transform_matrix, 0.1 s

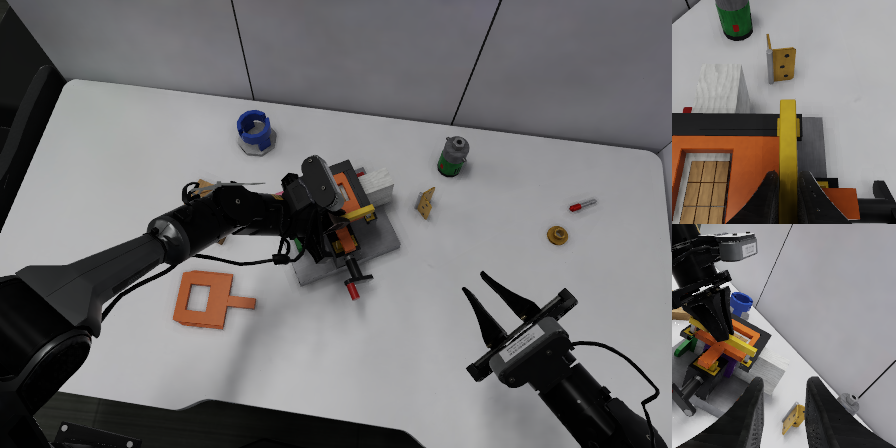R 292 -192 266, 73 65 -20, 67 -63 40, 21. L 411 1 134, 36 -61 -70, -85 -53 2, 9. Camera 101 -46 870, 38 6 -92, 16 -99 0
right matrix: -0.134 0.668 0.732 0.292 0.427 -0.627 0.651 -0.192 0.894 0.400 -0.201 0.266; gripper: 0.021
left matrix: 0.384 -0.849 0.362 0.411 -0.590 -0.528 -0.611 0.001 0.710 0.021 -0.703 0.134; gripper: 0.009

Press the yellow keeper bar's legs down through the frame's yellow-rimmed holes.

right matrix: -0.134 0.669 0.731 0.292 0.427 -0.627 0.652 -0.192 0.894 0.400 -0.201 0.266
left matrix: 0.382 -0.852 0.359 0.411 -0.594 -0.524 -0.610 0.001 0.708 0.020 -0.706 0.128; gripper: 0.000
